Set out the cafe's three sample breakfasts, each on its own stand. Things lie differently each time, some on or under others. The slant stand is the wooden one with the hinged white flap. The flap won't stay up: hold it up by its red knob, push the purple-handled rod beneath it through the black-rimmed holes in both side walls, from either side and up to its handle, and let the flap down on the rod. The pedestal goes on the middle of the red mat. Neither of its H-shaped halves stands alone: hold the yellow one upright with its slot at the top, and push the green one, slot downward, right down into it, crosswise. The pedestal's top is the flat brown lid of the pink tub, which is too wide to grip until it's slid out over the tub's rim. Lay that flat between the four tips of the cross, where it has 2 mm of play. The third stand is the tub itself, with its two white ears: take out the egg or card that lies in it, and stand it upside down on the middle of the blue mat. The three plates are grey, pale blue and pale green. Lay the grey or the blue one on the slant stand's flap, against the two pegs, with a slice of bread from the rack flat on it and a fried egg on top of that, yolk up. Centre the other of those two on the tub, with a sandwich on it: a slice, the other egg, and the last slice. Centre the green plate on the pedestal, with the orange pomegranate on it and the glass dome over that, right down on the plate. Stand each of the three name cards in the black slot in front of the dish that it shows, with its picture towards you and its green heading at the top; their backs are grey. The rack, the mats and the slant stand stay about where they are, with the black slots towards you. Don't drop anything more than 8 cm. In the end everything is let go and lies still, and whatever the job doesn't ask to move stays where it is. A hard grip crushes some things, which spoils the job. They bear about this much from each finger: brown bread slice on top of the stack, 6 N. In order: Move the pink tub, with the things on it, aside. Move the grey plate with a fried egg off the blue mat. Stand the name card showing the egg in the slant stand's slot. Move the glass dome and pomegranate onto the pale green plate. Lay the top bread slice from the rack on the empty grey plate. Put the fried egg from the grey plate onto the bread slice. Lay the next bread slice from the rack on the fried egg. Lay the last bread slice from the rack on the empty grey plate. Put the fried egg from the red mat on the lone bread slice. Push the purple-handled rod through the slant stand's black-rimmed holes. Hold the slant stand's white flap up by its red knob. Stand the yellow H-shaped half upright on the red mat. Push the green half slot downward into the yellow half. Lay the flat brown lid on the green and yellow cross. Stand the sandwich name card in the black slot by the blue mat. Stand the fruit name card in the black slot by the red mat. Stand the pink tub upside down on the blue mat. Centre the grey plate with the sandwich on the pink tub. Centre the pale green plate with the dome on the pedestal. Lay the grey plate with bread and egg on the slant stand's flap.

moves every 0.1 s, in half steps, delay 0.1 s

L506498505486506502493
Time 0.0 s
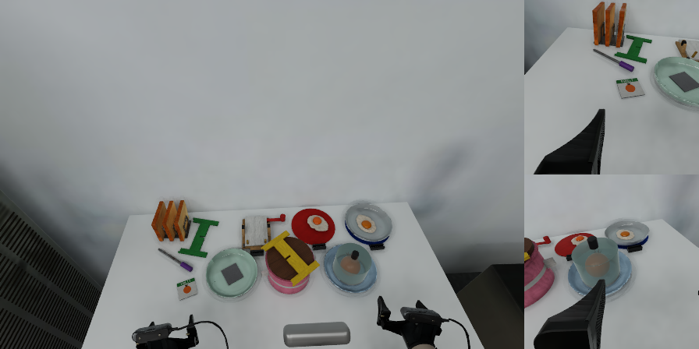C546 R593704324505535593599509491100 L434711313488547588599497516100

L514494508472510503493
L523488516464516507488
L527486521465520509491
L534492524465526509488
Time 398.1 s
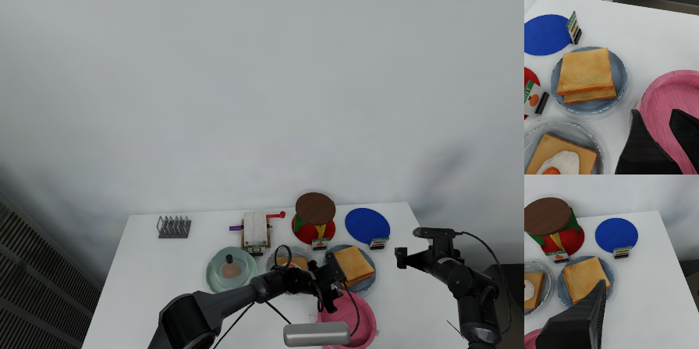C546 R604677347506571571600499493099 L552706333569570518526500403035

L510556510
L506566512500500503500
L505558509
L504548508
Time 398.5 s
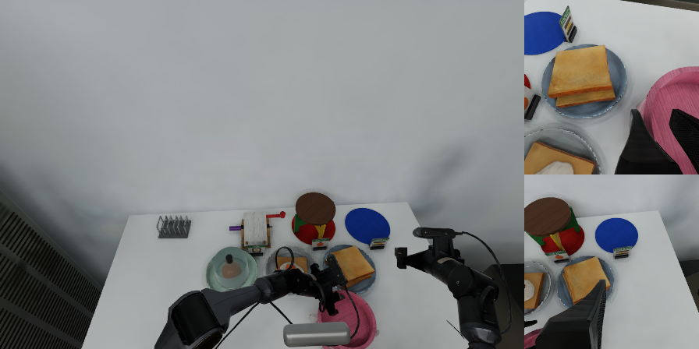C546 R604677347506571571600499493099 L555712333570570517524499403035

L499532507
L496522505
L495516503
L495514503
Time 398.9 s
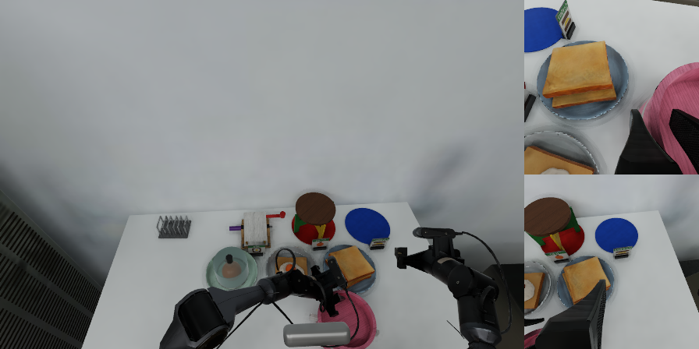C546 R604677347506571571600499493099 L555715334570569517524500403035

L493514502
L493514502
L496512502499498502466
L497508500499500502466
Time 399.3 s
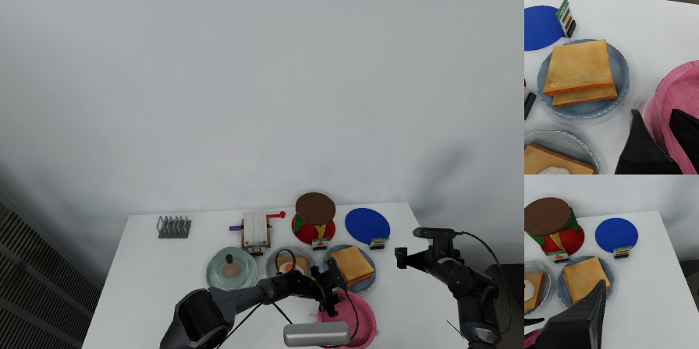C546 R604677347506571571600499493099 L555716334569570517525500403028

L499504502500500500480
L499502502500500500490
L499502502500500500490
L499502502499498502490
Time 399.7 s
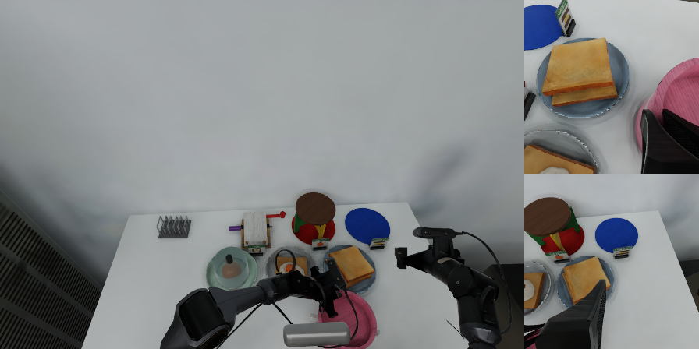C546 R604677347506571571600499493099 L555717334569570517524500403011

L499490502
L499478502
L500450500
L498424499
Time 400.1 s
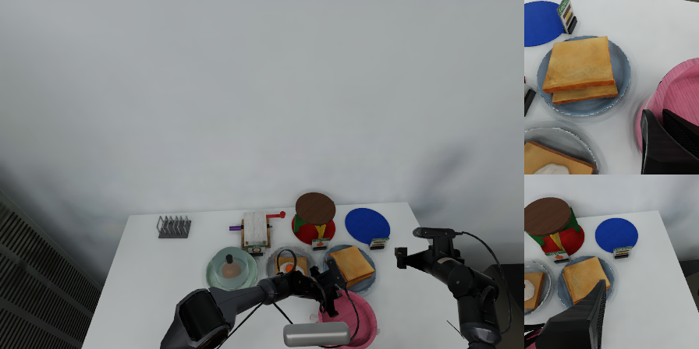C546 R604677347506571571600499493099 L555717334568571518526499403011

L500428500
L504438501501500493490
L506452505502500491490
L505462504503500492490
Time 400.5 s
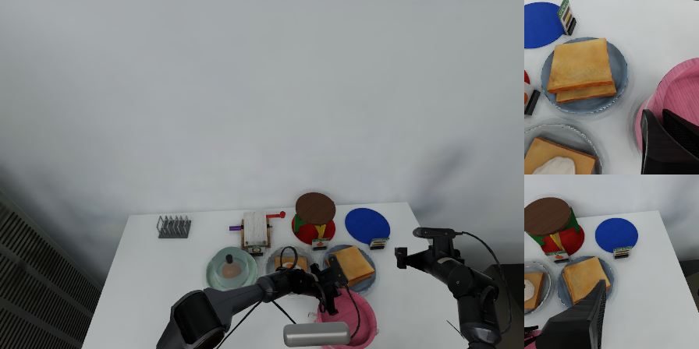C546 R604677347506571571600499493099 L554713333566573516524500403011

L508462503503500492490
L508462503502498491490
L506466505502498491490
L503476502
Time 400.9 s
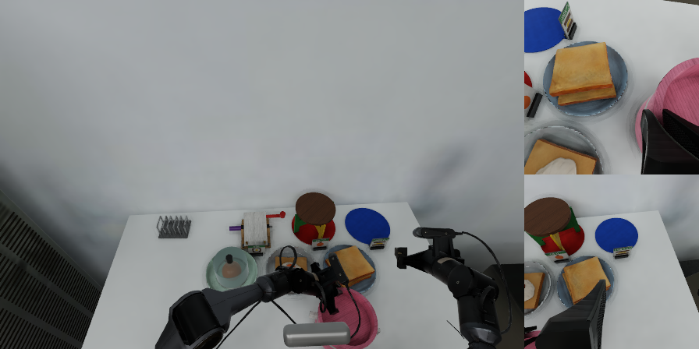C546 R604677347506571571600499493099 L554710333567572517524500403011

L502488501
hold
hold
hold
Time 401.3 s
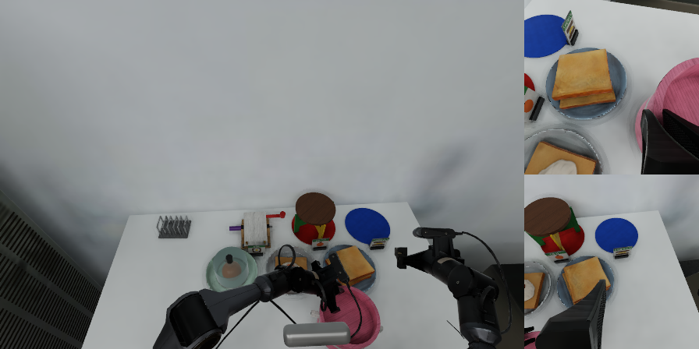C546 R604677347506571571600499493099 L555708333569570517524500403011

L490480513488492496490
L482458526476484489490
L474446536466478481490
L473442537463476479490
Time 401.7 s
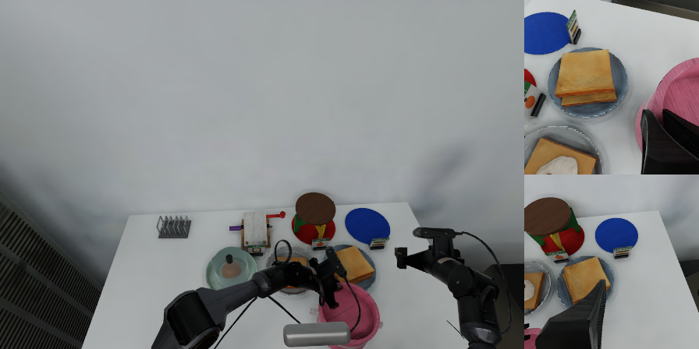C546 R604677347506571571600499493099 L553705336570570515528492404011

L474448533460476479490
L477454530460476479490
L475458529460476479490
L477458530459476478490
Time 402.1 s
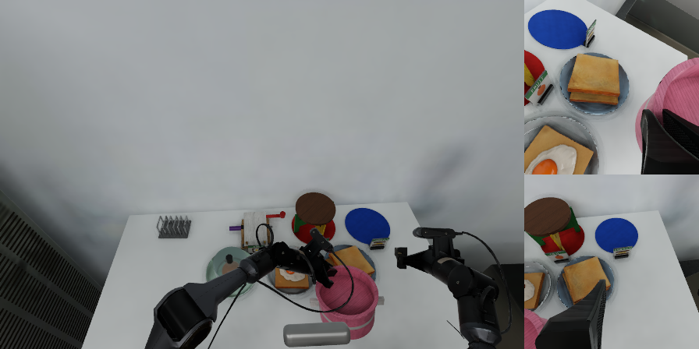C546 R604677347506571571600499493099 L549696343576564513540471413011

L477458530459476478490
L477458530459478478490
L477458530459478478490
L476460527459478478490
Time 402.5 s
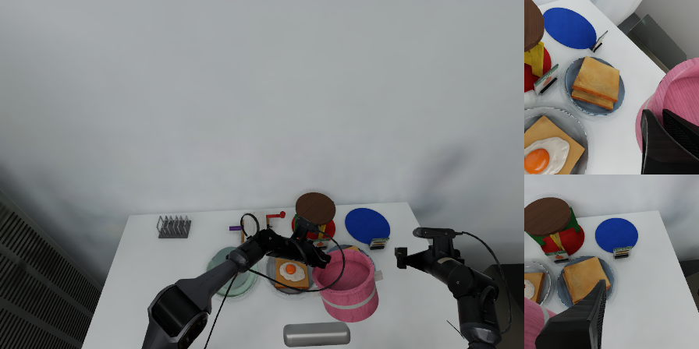C546 R604677347506571571600499493099 L544689349581557512547449427011

L476462527458478480490
L478462528458478480490
L478462528459478478490
L478464528459478478490
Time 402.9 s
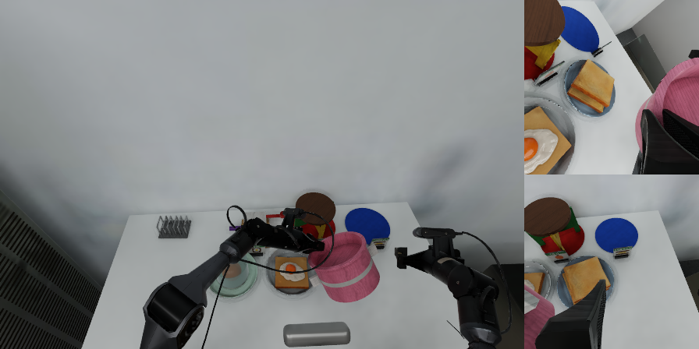C546 R604677347506571571600499493099 L540683355585551513549431446011

L478466528459478478490
L477466530457480477490
R479484501513502505485 L478468531457480477490
R457466500529504512485 L478470531457480477490
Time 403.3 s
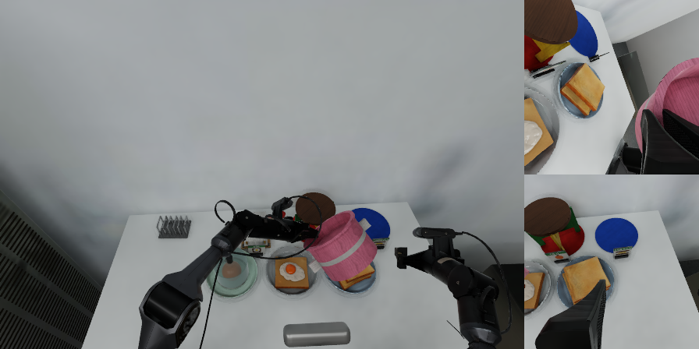C546 R603676347506570571600499493095 L536676361589543515546417468011

R442460500537504521485 L478476531456478478490
R439460500539504525492 L480480532456478478490
R438468502535502530488 L479484534456478478490
R438470502533500533491 L480484535456480478490
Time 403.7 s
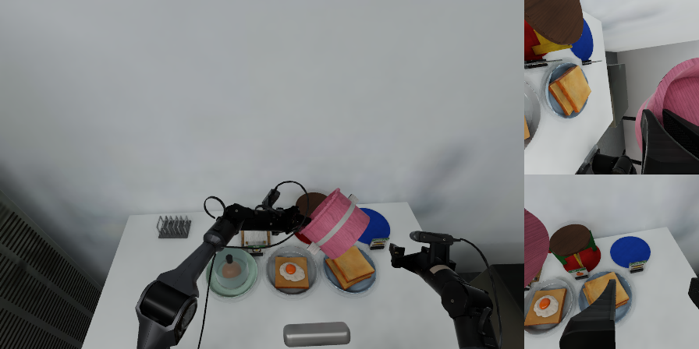C546 R594670346500556583599511493076 L532670367591536520538408492011

R439476503527496537488 L480486535456480478490
R438478505523494538492 L480488535457480477490
R438478505520492539489 L477494536459480478490
R436478504520492543492 L479500537459480478490
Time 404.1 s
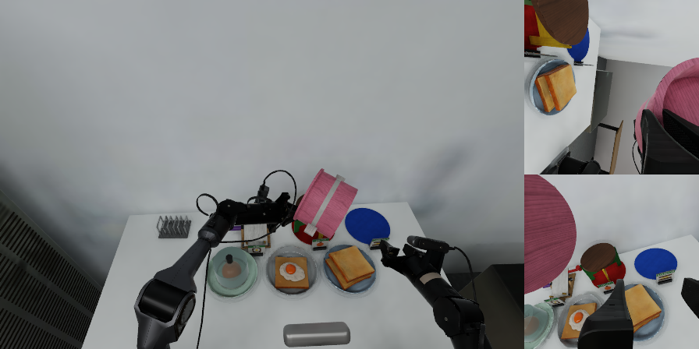C546 R584666346488541590595531498061 L528666373592530525527405517011

R438478502518490542488 L487504526471486485490
R437478499515490542491 L495508513482492491490
R437476499512488543495 L499510507492498497490
R436476498510488546500 L501510506
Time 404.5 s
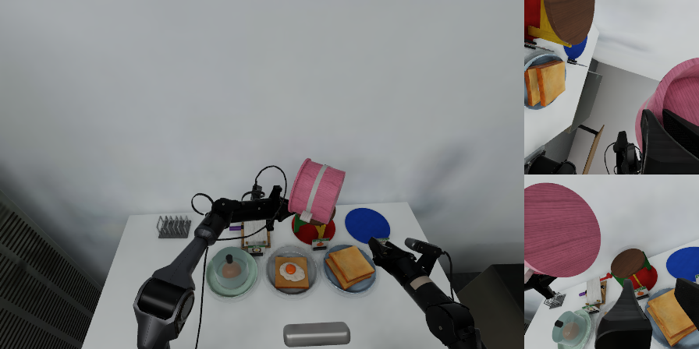C546 R573663346474529592585553507047 L525665376592527529517407531011

R437474496508486545492 L502512504
R436476498506486545492 L503512502
R434480500503486545491 L503510502
R435484502499484547494 L502506501
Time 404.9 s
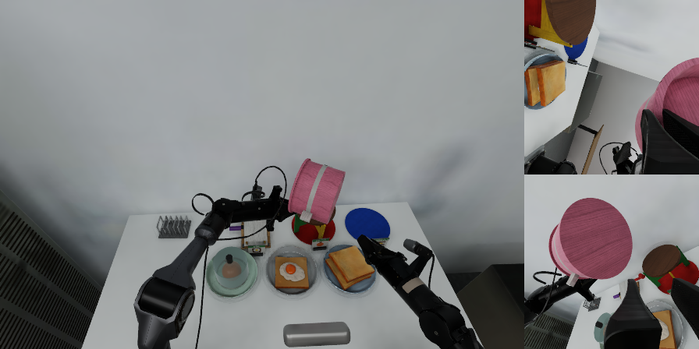C546 R563658346461516591568571517039 L525666377592527529517407532011

R434486504496484545500
R434488504494484543500
R432488505492484542500
R432488505490482543500
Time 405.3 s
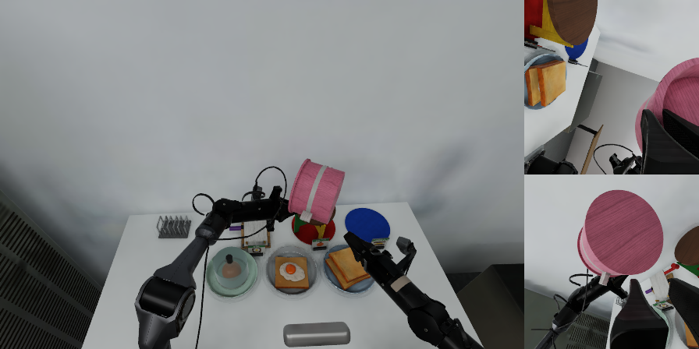C546 R553655346451506587546587520035 L525667377592527529517407533011

R431488507490482538500
R434486507492484537500
R445484505496486528500
R454482507498490522500
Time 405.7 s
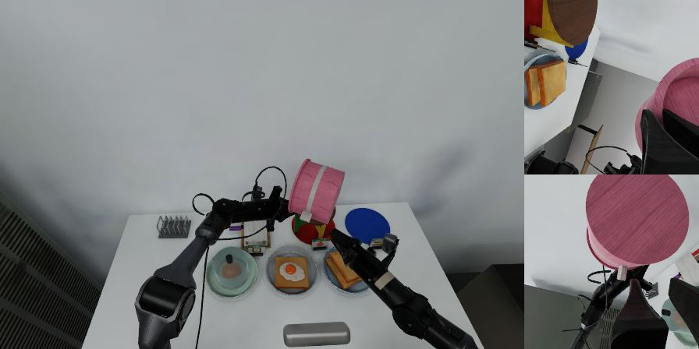C546 R543654347443501582524596516035 L525667377592527529517407533011

R461484508498492519500
R465486506499492514500
R471490505499494512500
R472492503498494509500
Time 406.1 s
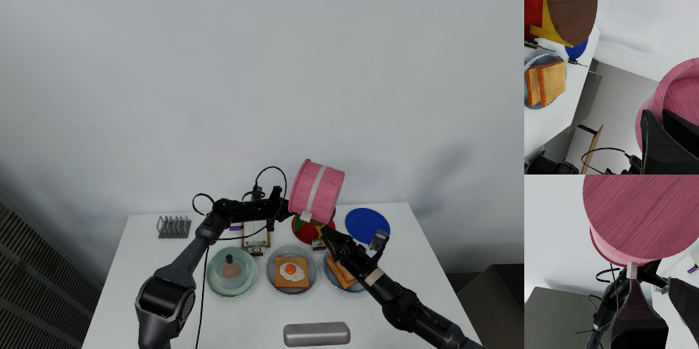C546 R537653349440498580514598514035 L525667377592527529517407533011

R472488503501494508500
R475490506500494510500
R476492504500494510500
R480492502501496506500
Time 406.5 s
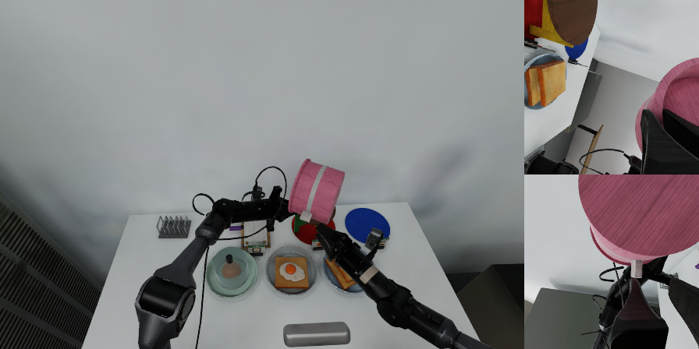C546 R534652350439496579509599512035 L525667377592527529517407533011

R486492499
R488494499
R492496501
R492496501
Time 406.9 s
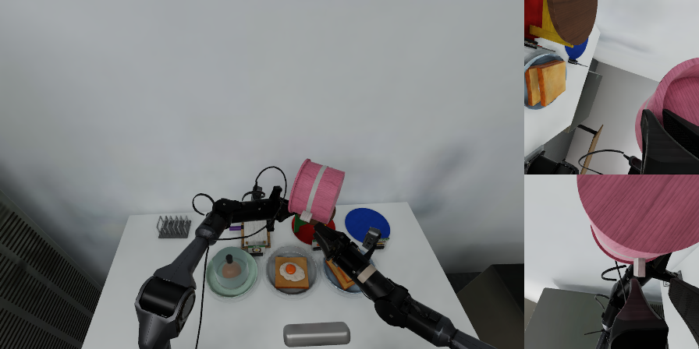C546 R533652350438495579507599512035 L525667377592527529517407533011

R493496499
R493496499
R496498499
hold
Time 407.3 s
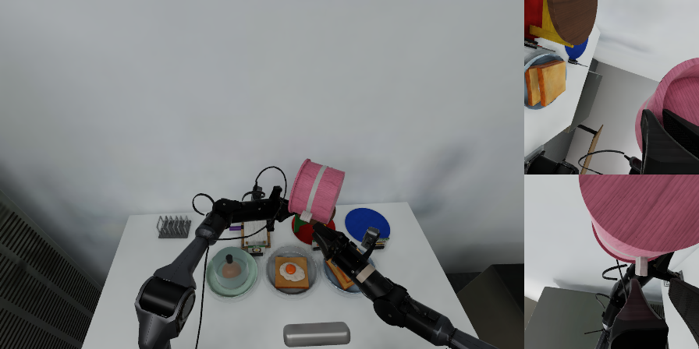C546 R532652350438494578507599513035 L525667377592527529517407533011

hold
hold
R490498515498500503500
R483496528493500505500
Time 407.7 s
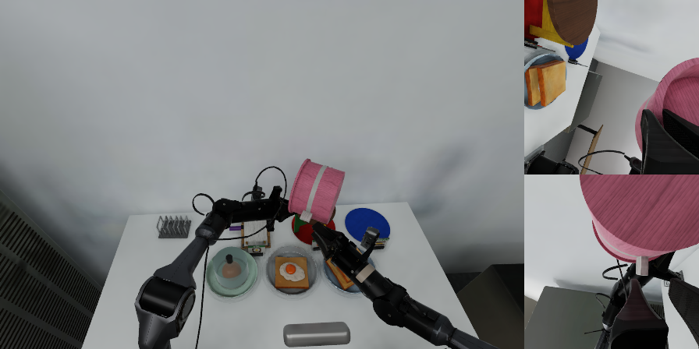C546 R532651350438494578507599513035 L525667377592527529517407533011

R483494532492500507500
R485494529495500503500
R489496524
R490500520497500500500
